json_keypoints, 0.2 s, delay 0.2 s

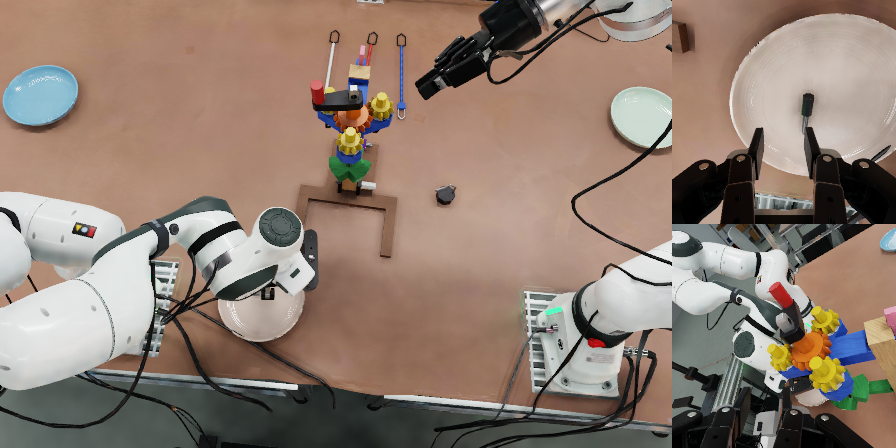R 218 -86 535, -43 74 -52, 80 5 -60, 31. L 32 193 80, 5 20 -98, -99 -12 -7, 37. Camera -283 21 1153, 39 2 -92, 8 -100 1
{"right": {"points": [270.2, -174.8, 596.9, 197.9, -87.5, 550.0, 238.5, -85.0, 519.5]}, "left": {"points": [26.7, 168.6, 197.8, 4.2, 189.2, 78.3, 60.7, 195.9, 82.4]}}

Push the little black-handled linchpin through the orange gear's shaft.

{"right": {"points": [270.1, -174.8, 597.0, 198.2, -87.4, 549.8, 238.3, -85.0, 519.7]}, "left": {"points": [14.8, 161.0, 195.4, -15.4, 178.9, 77.2, 41.2, 184.0, 77.2]}}
